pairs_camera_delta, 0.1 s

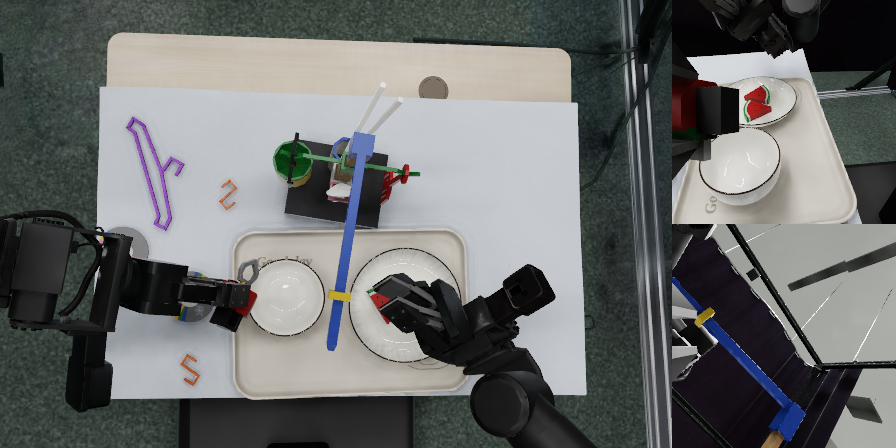R 64 82 598, -66 -37 -66, -20 -75 63, 21. L -131 82 643, 70 17 70, -70 -4 71, 44. Camera 867, 8 -6 -100

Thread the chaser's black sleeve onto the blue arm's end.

R: position x=+15 y=+12 z=+13 rotation rx=+6.7 ry=+13.3 rz=+3.8 grip=+1 | L: position x=+5 y=+27 z=-20 rotation rx=-11.0 ry=+2.2 rz=-8.6 grip=-44
